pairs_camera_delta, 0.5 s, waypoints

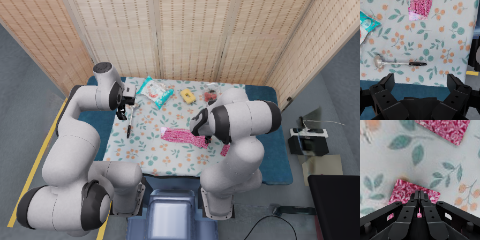R 170 132 1265, -2 66 75, -5 75 -66, 1. L -277 -47 1028, 2 45 89, -2 89 -45, 85. Camera 1205, 0 -46 -89

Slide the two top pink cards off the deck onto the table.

R: position x=+62 y=-18 z=+26 rotation rx=-1.5 ry=+0.1 rz=-0.4 grip=-1
